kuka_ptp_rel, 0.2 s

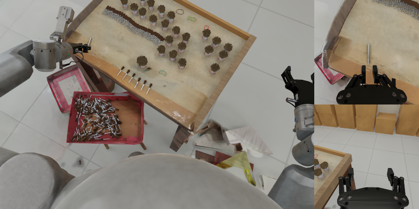R joints 11 11 0 -116 9 53 7, 568 -231 199, 95 15 -27, 16 -99 1, 69. L joints -87 94 109 -103 -106 25 26, 439 521 48, 62 17 -77, 26 -96 0, 14. Camera 114 41 791, 29 13 -95, 42 -91 0

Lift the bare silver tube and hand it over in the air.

L: PTP_REL {A1 0.91, A2 -2.77, A3 1.11, A4 2.95, A5 -0.10, A6 -2.16, A7 -0.87}
L: GRIP(19.1)
